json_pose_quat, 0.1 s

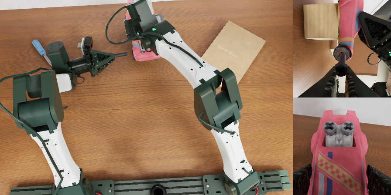R 558 23 147, 71 8 -70, 13 -99 1, 84. L 454 143 102, 28 -96 -7, -1 -7 100, 18. Camera 16 28 886, 33 -1 -94, -5 -100 -1
{"right": {"position": [0.558, 0.023, 0.147], "rotation": [0.020, -0.920, -0.060, -0.388], "gripper": 0.084}, "left": {"position": [0.454, 0.143, 0.102], "rotation": [0.675, 0.724, 0.090, 0.106], "gripper": 0.018}}

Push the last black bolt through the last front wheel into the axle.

{"right": {"position": [0.552, 0.022, 0.135], "rotation": [0.018, -0.925, -0.066, -0.373], "gripper": 0.073}, "left": {"position": [0.457, 0.139, 0.098], "rotation": [0.676, 0.723, 0.111, 0.092], "gripper": 0.004}}
